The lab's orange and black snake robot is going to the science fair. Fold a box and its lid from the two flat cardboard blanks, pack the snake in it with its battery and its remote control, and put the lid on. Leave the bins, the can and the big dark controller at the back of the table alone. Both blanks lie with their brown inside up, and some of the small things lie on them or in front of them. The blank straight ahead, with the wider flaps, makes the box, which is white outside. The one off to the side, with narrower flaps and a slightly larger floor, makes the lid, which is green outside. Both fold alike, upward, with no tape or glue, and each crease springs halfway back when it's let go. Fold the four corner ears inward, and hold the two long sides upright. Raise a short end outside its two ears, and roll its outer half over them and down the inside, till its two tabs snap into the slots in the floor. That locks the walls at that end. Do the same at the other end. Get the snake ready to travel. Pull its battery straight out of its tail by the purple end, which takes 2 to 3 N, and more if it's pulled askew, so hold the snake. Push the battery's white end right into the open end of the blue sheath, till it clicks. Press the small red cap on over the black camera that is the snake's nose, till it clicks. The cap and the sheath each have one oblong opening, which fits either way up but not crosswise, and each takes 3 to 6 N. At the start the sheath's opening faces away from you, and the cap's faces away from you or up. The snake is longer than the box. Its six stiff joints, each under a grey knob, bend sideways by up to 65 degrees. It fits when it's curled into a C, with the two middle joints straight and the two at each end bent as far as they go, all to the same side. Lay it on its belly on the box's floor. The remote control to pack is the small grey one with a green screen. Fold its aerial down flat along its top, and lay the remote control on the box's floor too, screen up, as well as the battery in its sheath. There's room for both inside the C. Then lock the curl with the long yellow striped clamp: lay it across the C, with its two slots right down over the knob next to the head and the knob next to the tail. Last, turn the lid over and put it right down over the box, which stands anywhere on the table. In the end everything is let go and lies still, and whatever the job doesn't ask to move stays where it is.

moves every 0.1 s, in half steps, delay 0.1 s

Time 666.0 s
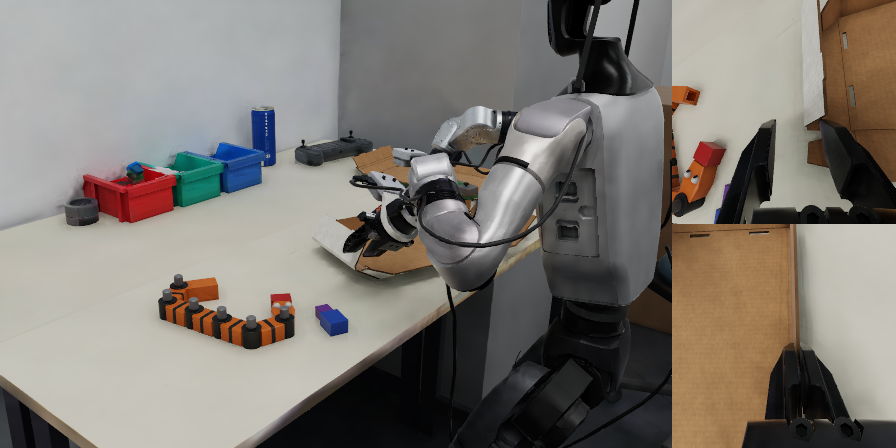C521 R530609556446578469454503589002e600569559 L508605501449568552584528546037e535576436

L452502443516516460513
L445500447516516460508
L459528464511510475511
L479558481505502488508
L515550503502500493505
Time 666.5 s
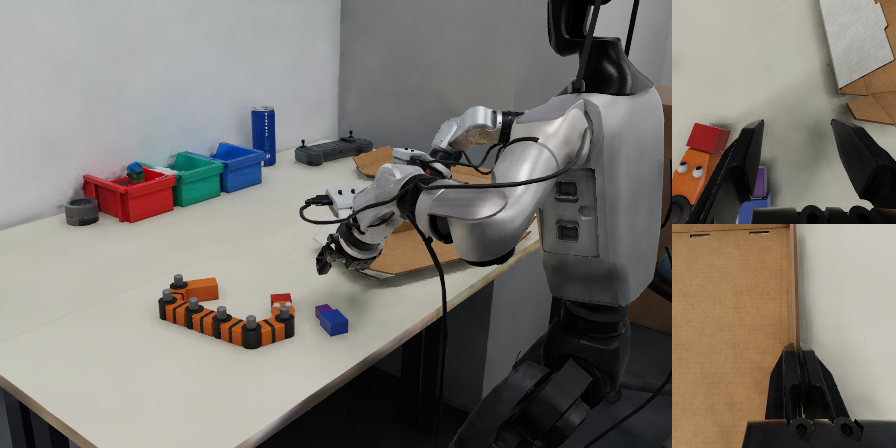C521 R530609556446578469454503589002e600569559 L501608491475573563593500537057e537563425

L536522514
L539496525
L539490530
L531488531
L529492528498498494500
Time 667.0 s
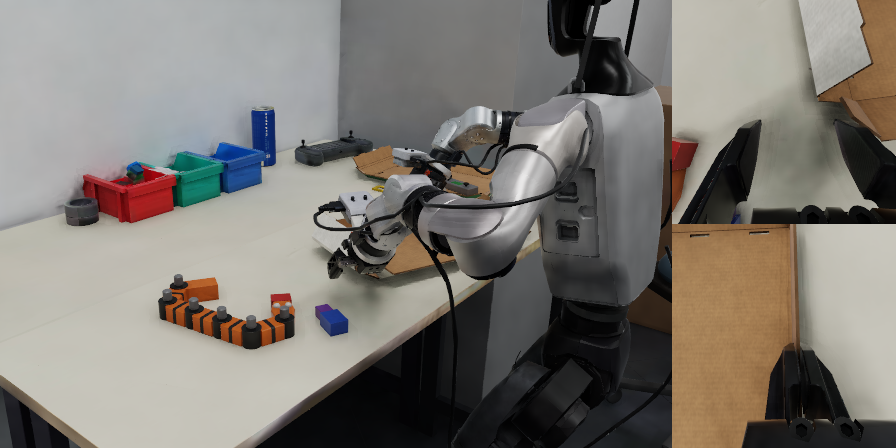C521 R530609556446578469454503589002e600569559 L506610497474572565593501536060e538568427

L520500515495498494500
L513506500495500494500
L491508484495500494500
L474506475498500494500
L487508459
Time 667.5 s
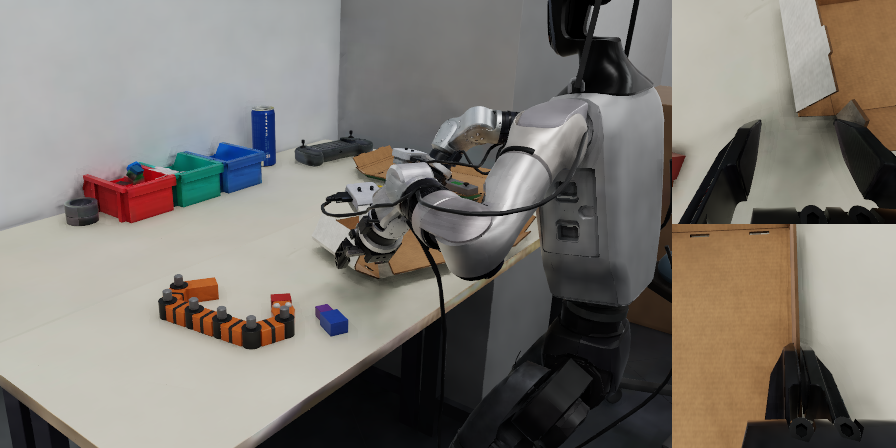C521 R530609556446578469454503589002e600569559 L508609500476573564593499536060e536569429

L507510452
L521508456
L510496478
L507498481
L509502477
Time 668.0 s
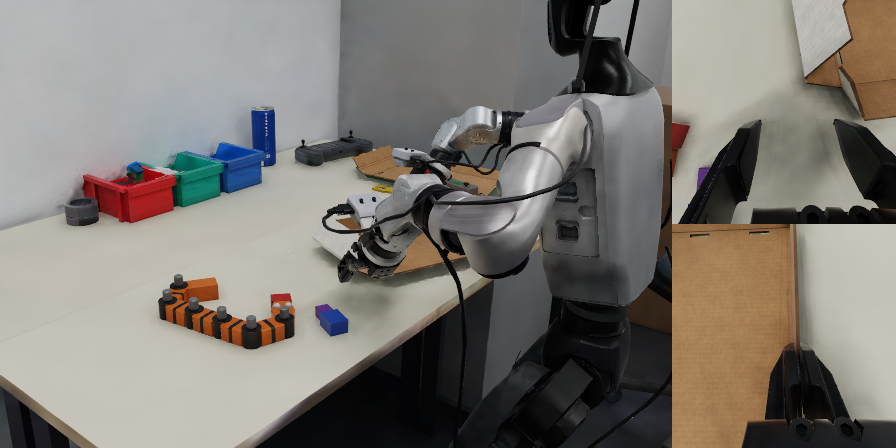C521 R530609556446578469454503589002e600569559 L510610492476573564593498536060e541566424

L511506473
L509502479
L507502481
L509504479
L509506479
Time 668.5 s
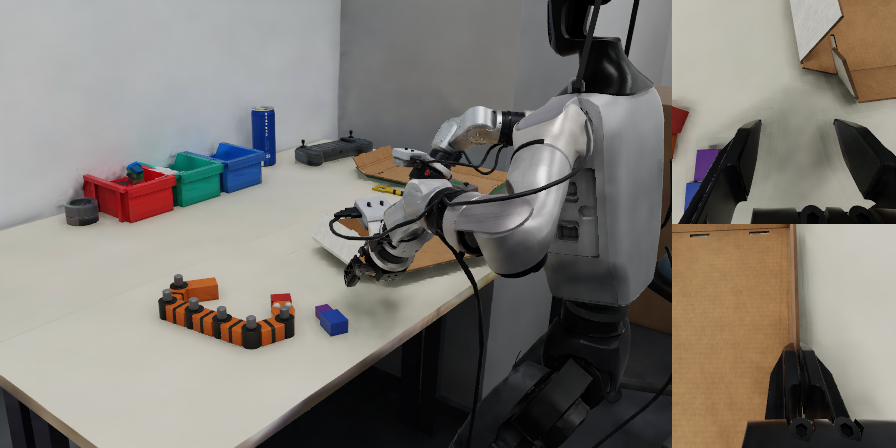C521 R530609556446578469454503589002e600569559 L512611488476573564593499536060e544564421

L509504482
L505504488
L502504490
L502506490
L502506490
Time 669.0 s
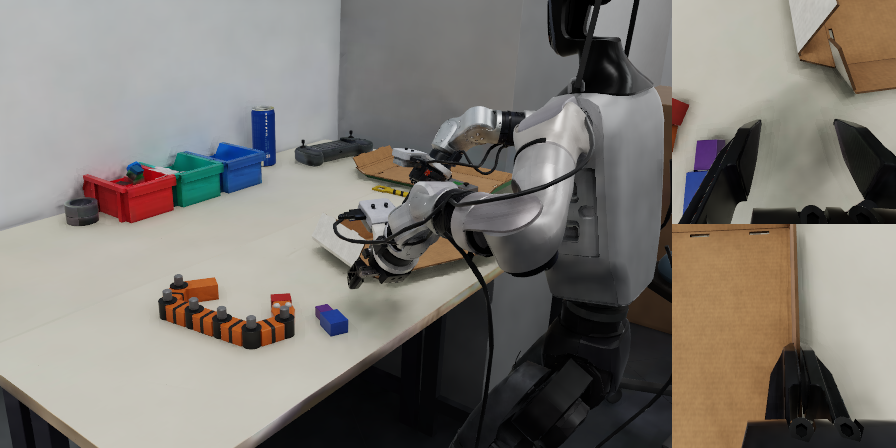C521 R530609556446578469454503589002e600569559 L513611487476573564593500536060e546563420

L502506490
L502506490
L502506493
L500504494
L502502496
